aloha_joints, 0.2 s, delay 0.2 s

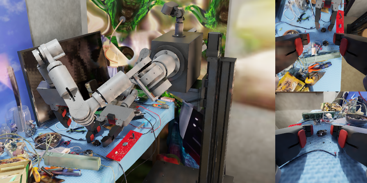R joints -35 96 129 46 -112 -41 13, 359 247 23, 10 95 -28, 99 -11 -1, 83. L joints -136 -50 104 -99 -88 118 45, 384 366 169, -5 -50 -87, -100 2 5, 106. Camera -420 1593 866, 35 -87 -34, -93 -37 0
[-2.381, -0.875, 1.808, -1.731, -1.529, 2.065, 0.787, 1.00, -0.607, 1.684, 2.248, 0.808, -1.952, -0.716, 0.224, 0.79]

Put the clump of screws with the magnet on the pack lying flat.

[-2.380, -0.878, 1.806, -1.730, -1.533, 2.063, 0.790, 1.00, -0.609, 1.685, 2.248, 0.804, -1.953, -0.716, 0.223, 0.42]
